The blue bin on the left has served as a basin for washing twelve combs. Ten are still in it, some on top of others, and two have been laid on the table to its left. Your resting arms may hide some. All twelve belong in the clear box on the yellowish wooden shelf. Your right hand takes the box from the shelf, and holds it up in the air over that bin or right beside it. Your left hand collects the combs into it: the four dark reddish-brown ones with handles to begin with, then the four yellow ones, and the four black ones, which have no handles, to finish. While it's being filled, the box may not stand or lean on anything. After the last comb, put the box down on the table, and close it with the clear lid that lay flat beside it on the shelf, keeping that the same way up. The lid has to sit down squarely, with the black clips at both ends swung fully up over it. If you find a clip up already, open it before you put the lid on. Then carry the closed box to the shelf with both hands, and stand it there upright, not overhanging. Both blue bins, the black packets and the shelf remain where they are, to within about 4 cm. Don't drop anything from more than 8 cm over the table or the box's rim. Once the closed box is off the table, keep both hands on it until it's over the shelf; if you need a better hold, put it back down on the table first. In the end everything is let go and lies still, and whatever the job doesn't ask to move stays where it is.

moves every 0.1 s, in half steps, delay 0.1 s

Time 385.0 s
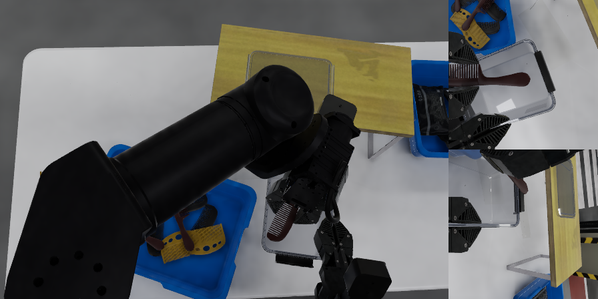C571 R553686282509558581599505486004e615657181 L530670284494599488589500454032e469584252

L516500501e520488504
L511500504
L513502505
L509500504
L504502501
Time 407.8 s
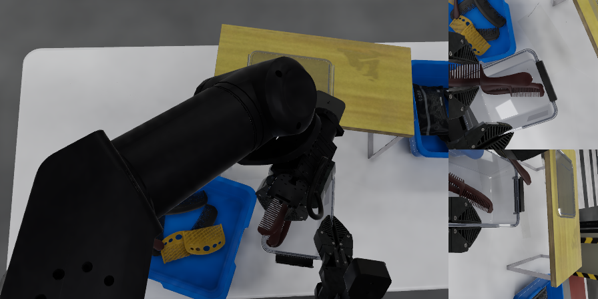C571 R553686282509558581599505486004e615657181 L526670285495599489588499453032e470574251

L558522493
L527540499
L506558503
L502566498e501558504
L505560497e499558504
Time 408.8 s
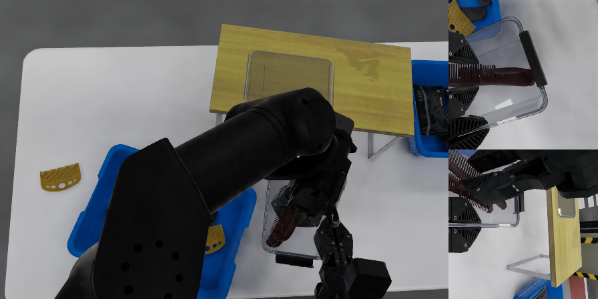C571 R553686282509558581599505486004e615657181 L534686284494599488589500454032e478585254

L502500500500500500507
hold
hold
hold
hold
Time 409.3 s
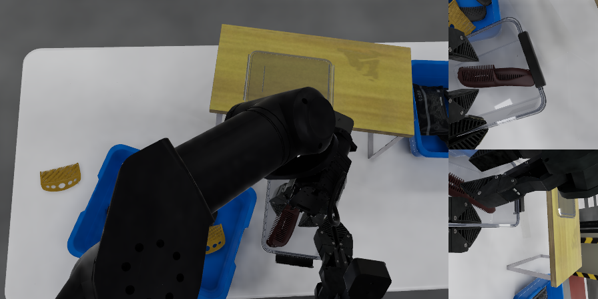C571 R553686282509558581599505486004e615657181 L534686285494599488589500455040e478585254

L500480500
L500458500
L497446504
L495446505e484478497
L495468503e488492498
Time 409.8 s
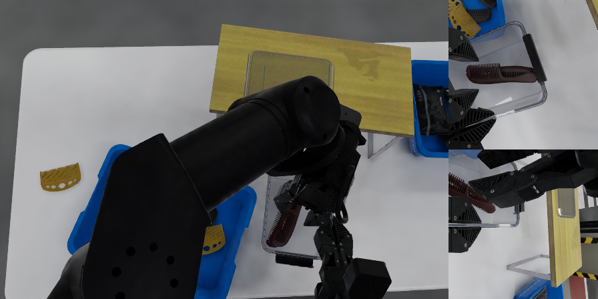C571 R553686282509558581599505486004e615657181 L535678284494599487589500455040e477582254

L499486504
hold
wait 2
L469498502502486500500
L438498502504472501500
L441500501504476503500
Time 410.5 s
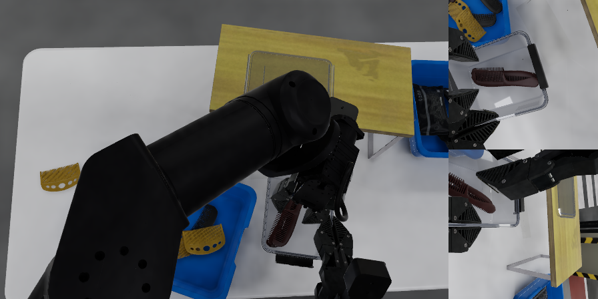C571 R553686282509558581599505486004e615657181 L531675285495599488592500461040e472580253

L446500496502478502500
L440500496502470500500
L443502501502474500500e436510473
L445502498502478500505e438516472
L442502497502472500505
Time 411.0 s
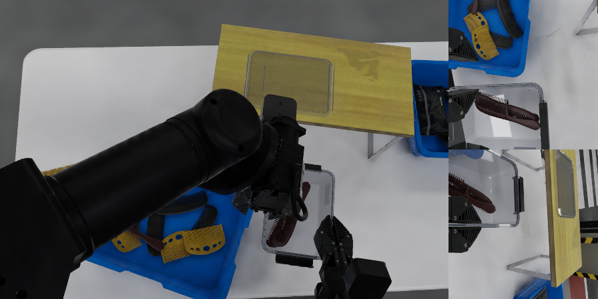C571 R553686282509558581599505486004e615657181 L516675285496599489598502483040e455580246

L447502498502476500500
L450504496502476500500
L437506500504470503500
L445508498502476502500e452522464
L450512496502476500500e454528463
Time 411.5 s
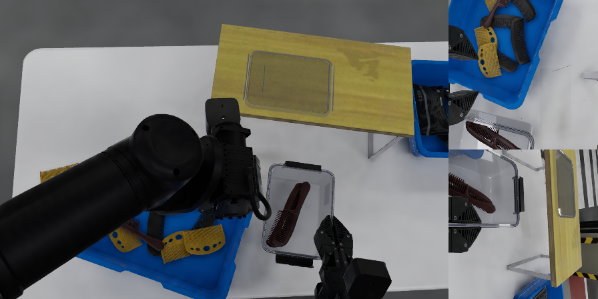C571 R553686282509558581599505486004e615657181 L502676285498600491600503507044e441581238

L444518497502470498500
L449516498502476500500
L452520497502476502506
L442526497502470502506
L448524494502476500500
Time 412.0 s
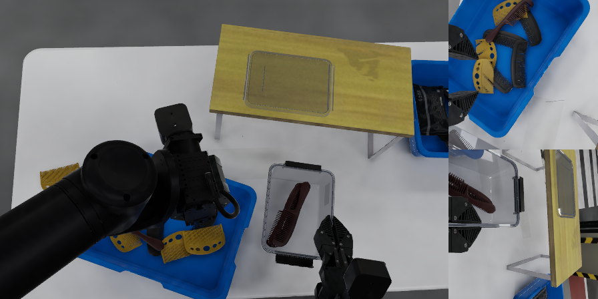C571 R553686282509558581599505486004e615657181 L487680286499600493594503533048e431586229

L450524494502476500500e472526464
L442528497502470500500e471528460
L452524497502476500500
L456522497502478500500
L445524500502470500500
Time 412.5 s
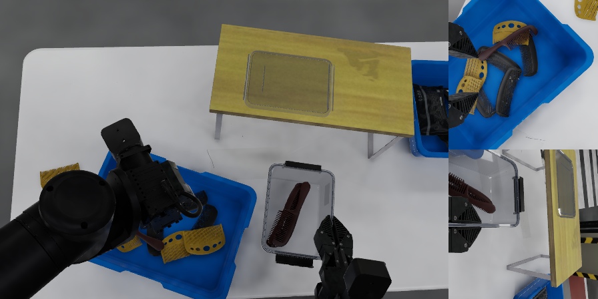C571 R553686282509558581599505486004e615657181 L476685285500600495586502551049e425590221

L449524498502474502500
L450526496502476502500
L442528497502472500500
L448524494502476500500e485520471
L454532495502474500500e490524478
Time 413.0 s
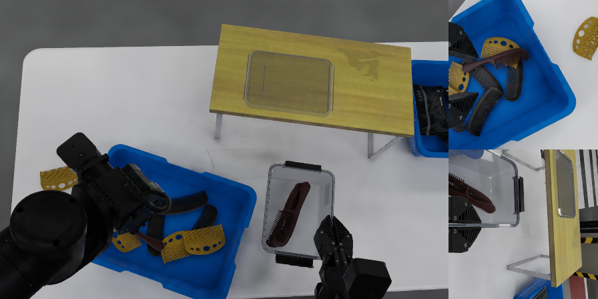C571 R553686282509558581599505486004e615657181 L462690285500600498572501570049e422592215

L458538498502472500500
L460536496500476502500
L478534498500484502500
L492536498500490500500
L499536494500494500500
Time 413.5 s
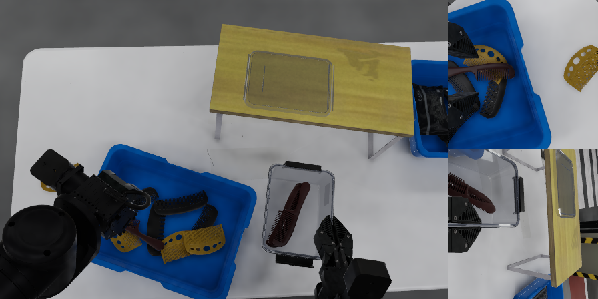C571 R553686282509558581599505486004e615657181 L454698286500600500557500582049e421596212

L497530495500494500500
L497526495
L496522497500496502500e502520498
L498520498e503522496
L500518498500496500500
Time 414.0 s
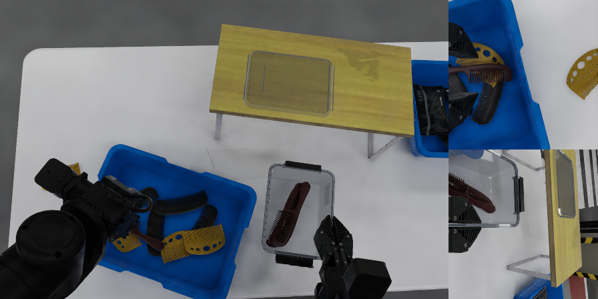C571 R553686282509558581599505486004e615657181 L454704285500600500554500584049e422598213

L498516498500494500500
L498512500
L502508500
hold
hold
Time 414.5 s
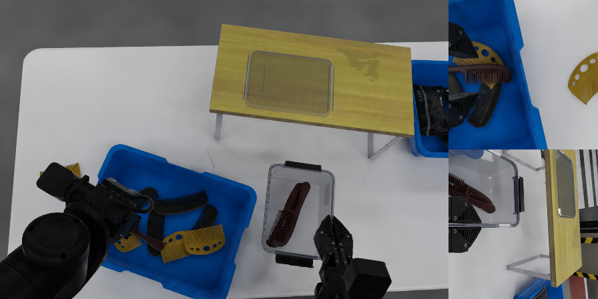C571 R553686282509558581599505486004e615657181 L454706285500600500552500586049e422600213

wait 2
L501512494
L503522493500498500500
L502528490
L501528494
L499522496
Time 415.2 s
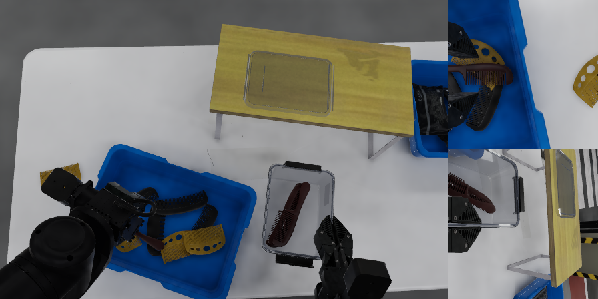C571 R553686282509558581599505486004e615657181 L454710284500600500551500586049e423602213

L498518498
L498510498e501514496
L498504498e499512494
L500500500500500498469
L498500500500500500469
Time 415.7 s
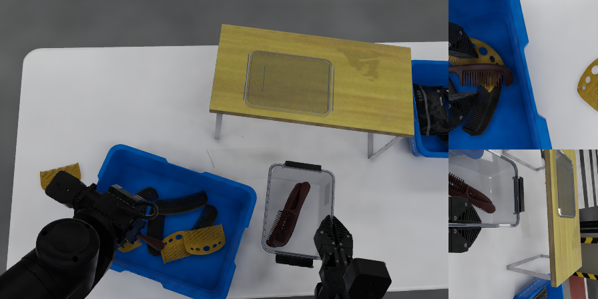C571 R553686282509558581599505486004e615657181 L455713284500600500551500586044e423604213

L496500499500500500475
L498500500500500500487
L498500500500500500487
L498500500500500500487
L500476500
L500452500
L503414507
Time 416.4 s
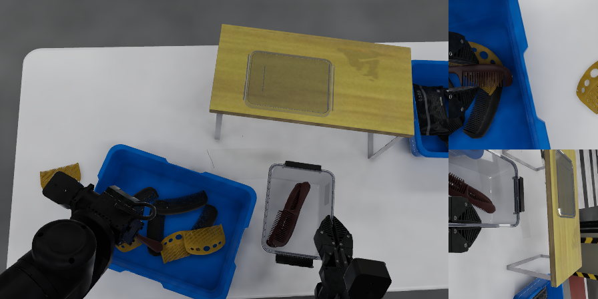C571 R553686282509558581599505486004e615657181 L454711283500600499551501586032e422603212

L502390509
L504424511
L506472509
L504498501
hold
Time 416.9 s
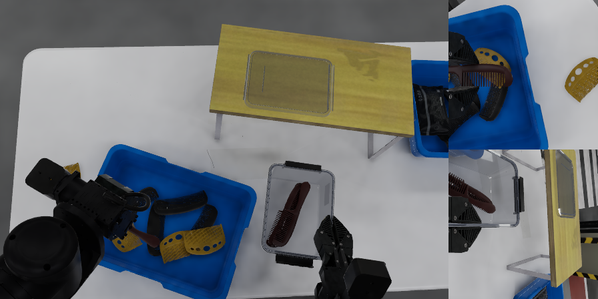C571 R553686282509558581599505486004e615657181 L454696284500600500551500586032e420598209

hold
L530482502498516500490
L558464503496532499490
L575454511498540498490
L573454514498538498490
L571454512498538500490
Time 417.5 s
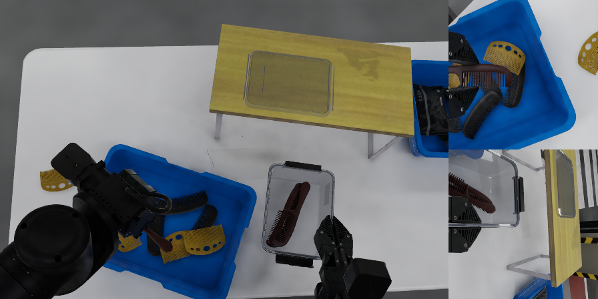C571 R553686282509558581599505486004e615657181 L467689284500600496570502571032e422597213

L571454512498538500490
L571454510498538498490
L571454512498538498490
L569456511498538498490
L567458511498536498490e532500543
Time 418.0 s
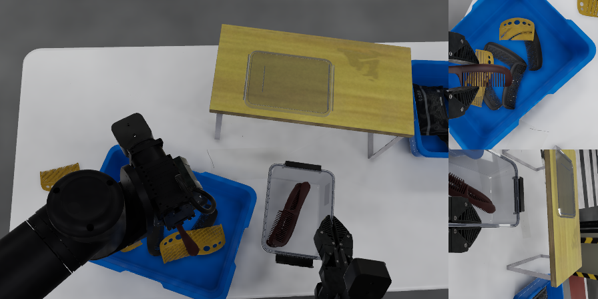C571 R553686282509558581599505486004e615657181 L483679285500600493589503546032e427596222

L543472508500522500490e523500529
L547478509498522498490
L558478505496530499490
L549482508498524500490
L549488508500524500490
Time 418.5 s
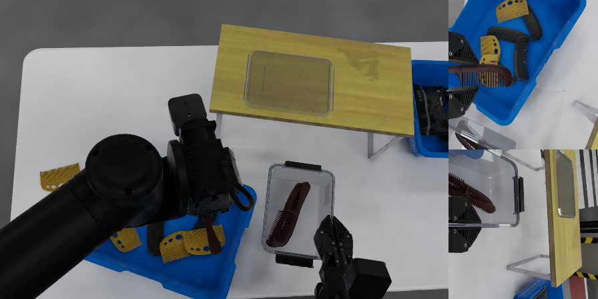C571 R553686282509558581599505486004e615657181 L497673286499600491597503522032e435596232

L560490508498530500490
L552490504498524498490e539476538
L547496507498522500490e544472537
L555498509498530502490
L552498504498524500490
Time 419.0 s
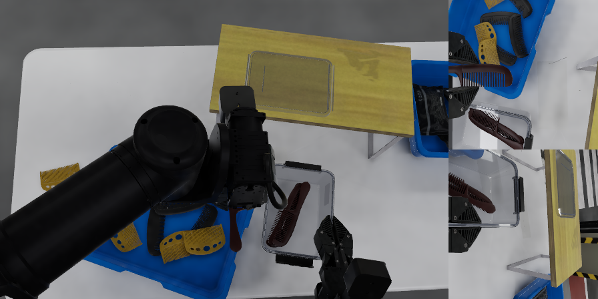C571 R553686282509558581599505486004e615657181 L510671287497599490600503499032e445592241

L547498507498522500490
L560500508498530500490e570476538
L554498504498524500490e561470532
L543498508500522502490
L555500509498530500490
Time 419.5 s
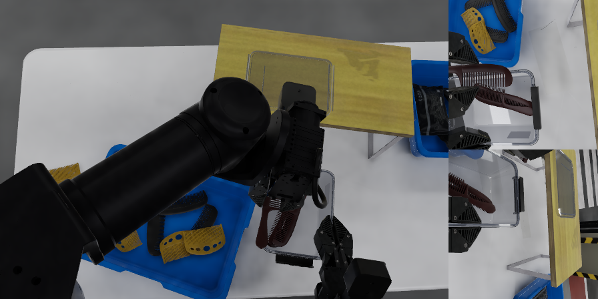C571 R553686282509558581599505486004e615657181 L524671288496599489597502477032e461589249

L552500504498524500490
L547512507498520500490e572492518
L554524506496526499490e593500516
L536542505500518502490
L509558504
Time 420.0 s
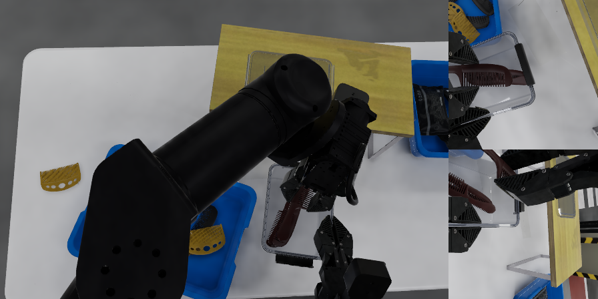C571 R553686282509558581599505486004e615657181 L537674289494599488589500455032e479589254

L498564498
L505558497
L505558497
L505558497
L503534494
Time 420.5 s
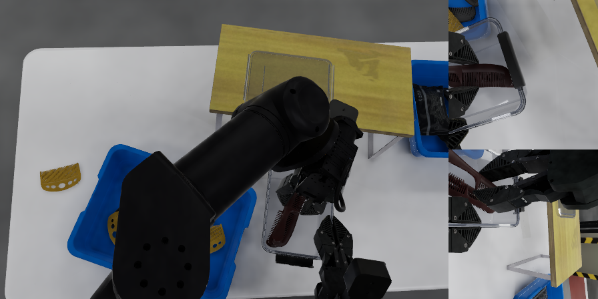C571 R553686282509558581599505486004e615657181 L537689290493599489589501455032e483597254

L503510494
L504498499498500498514
L502500500498500500509
L502500500500500500507
hold
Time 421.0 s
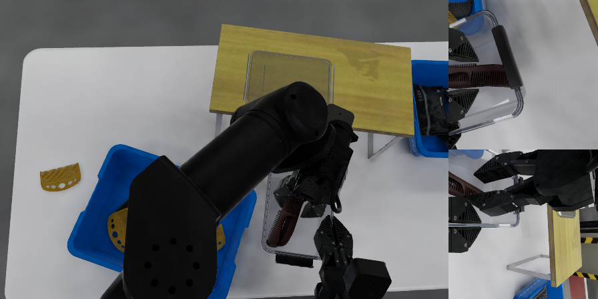C571 R553686282509558581599505486004e615657181 L538691290493599488589501455039e484600253

hold
hold
hold
L500466500
L500434500
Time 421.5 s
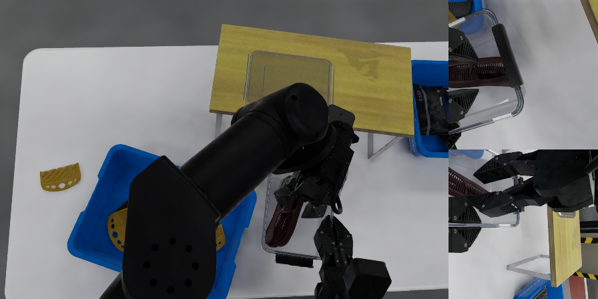C571 R553686282509558581599505486004e615657181 L538691289493599487589500455039e484599254

L497414506
L497416506
L497450506
L497482506
L496500501
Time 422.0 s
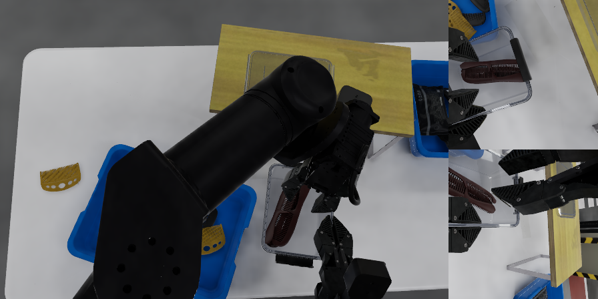C571 R553686282509558581599505486004e615657181 L538675289494599488589500455039e480590254

hold
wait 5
L471500492500512498508
L442500483503522496508
L441498480501522496507
L446500475501524496511
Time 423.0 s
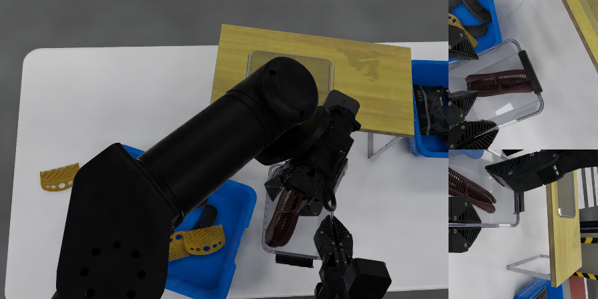C571 R553686282509558581599505486004e615657181 L529675288493599490585501447046e474590253

L442500474501528494509
L445500477501524494507
L448500476501524494511e450500482
L442500474501526494510e445492479
L443496479501524496507
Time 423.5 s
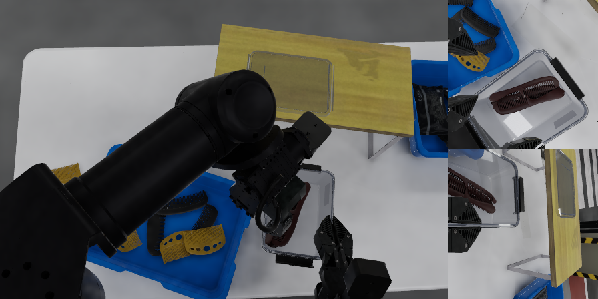C571 R553686282509558581599505486004e615657181 L514676283494600493571499429058e460592249

L451508480503524496511
L447522479503528496509
L451524478501526496507
L465534481503526496506
L471554480503526496500
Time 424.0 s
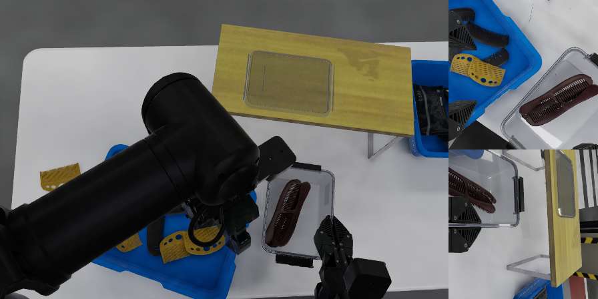C571 R553686282509558581599505486004e615657181 L499680280496600497554500416071e447590242

L478558475499524496500e470492478
L480562478499524496500e478484486
L476564489502526498500
L478562486500524500500
L488538488498514500500
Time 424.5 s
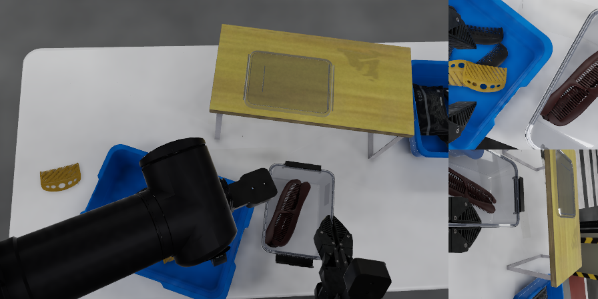C571 R553686282509558581599505486004e615657181 L494695277499600500534501406074e440591238

L493530493498506500500
L498530498500506500500
L499534494
L501530494498504500500
L498524498500504498500
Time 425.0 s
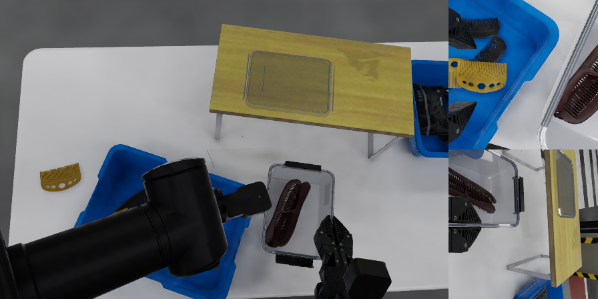C571 R553686282509558581599505486004e615657181 L493703276499600500528500404074e440593237

L499520496498504500500
L499518494
L501518496500504500500
L498518498
L499516496
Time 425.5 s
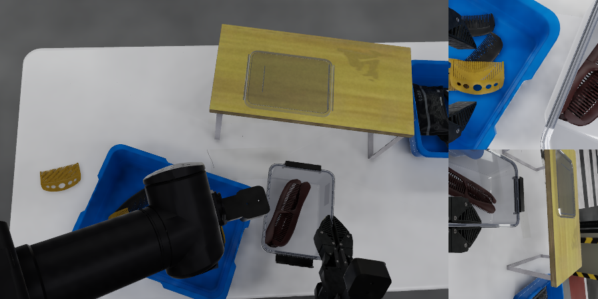C571 R553686282509558581599505486004e615657181 L493707276500600501524501403074e441594237

L498510498
L500506498
hold
hold
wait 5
L502506500
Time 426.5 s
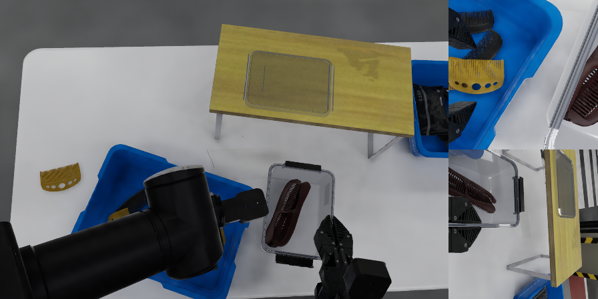C571 R553686282509558581599505486004e615657181 L493709276500600500524500403074e441595238

L502512498500502500500
L502510498
L503510496
L502512498
L502508498
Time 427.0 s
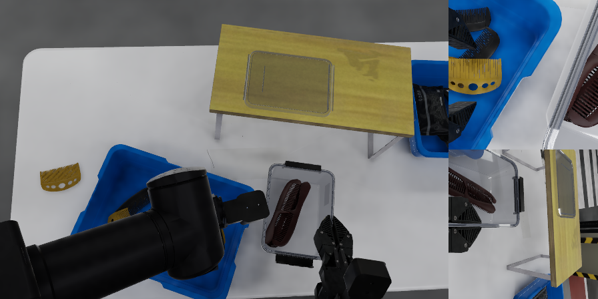C571 R553686282509558581599505486004e615657181 L494711276500600500523500403074e442596238

L502510500498502500500
L502512498
L499510496
L498510498
L500514500
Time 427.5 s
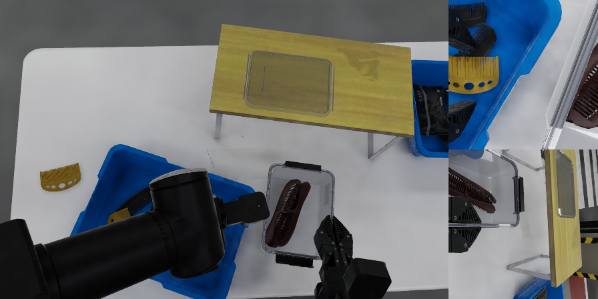C571 R553686282509558581599505486004e615657181 L494713276500600500522500403074e443598238

L500512498
L498508498
L500506500
L500508500
L500510500
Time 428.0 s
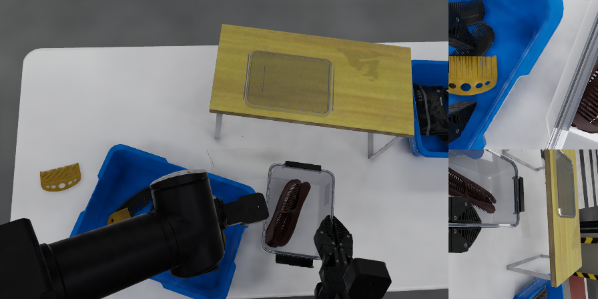C571 R553686282509558581599505486004e615657181 L494716276500600500522500403074e443599239

L498510500
L500500500
L500500500
L500498500
L498496498
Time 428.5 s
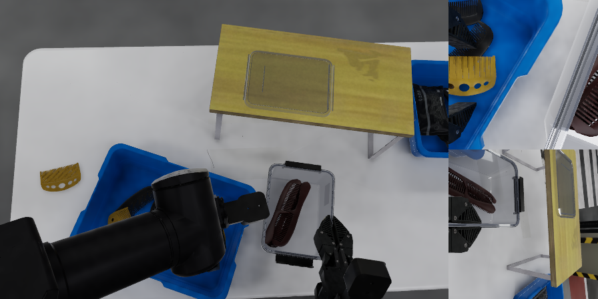C571 R553686282509558581599505486004e615657181 L494716277500600500522500403075e444599239

hold
L498494498
L498490500
L498490502500500500487
L498494502500500500487
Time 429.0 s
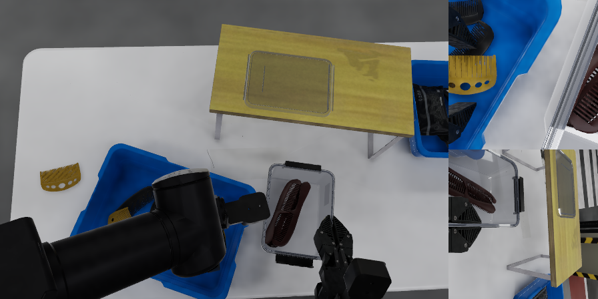C571 R553686282509558581599505486004e615657181 L494715276500600500522500402074e444599239

L498496500500500500469
L498498500500500500475
L498498500500498500482
L499500496500498500488
L498500498500500500488
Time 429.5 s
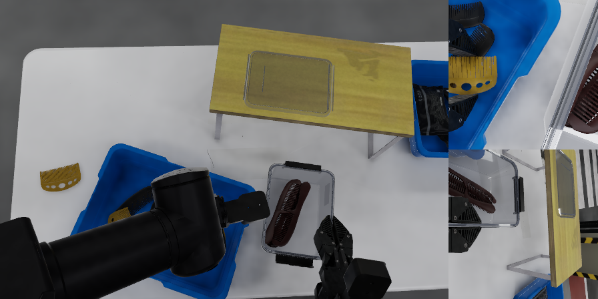C571 R553686282509558581599505486004e615657181 L494714277500600500522500403055e443598239

L500500498500500500488
L500482500
L500462500
L503420507
L504392509
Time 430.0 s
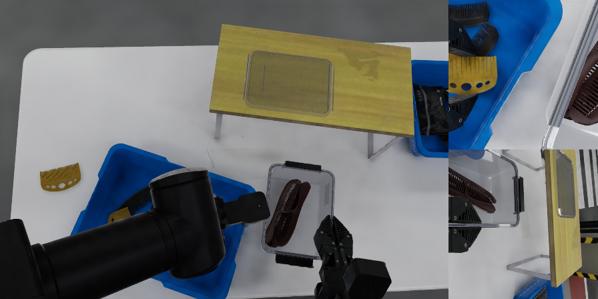C571 R553686282509558581599505486004e615657181 L494710275500600499523499403055e442596238

L506424513
L504470511
hold
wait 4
L504456501500508500490
L506412501500518500490
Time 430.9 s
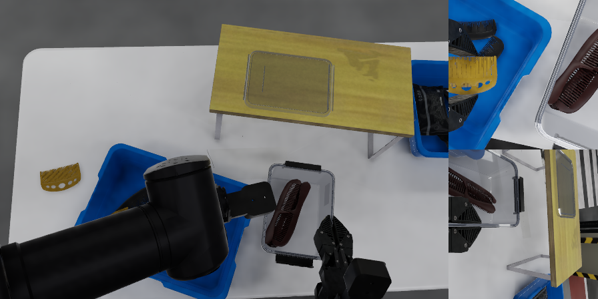C571 R553686282509558581599505486004e615657181 L494697276500600499522499402055e440588237

L520390514504522499490
L532394514502520498490
L551430518502518500490
L564462525504516501490
L567480521500514500490
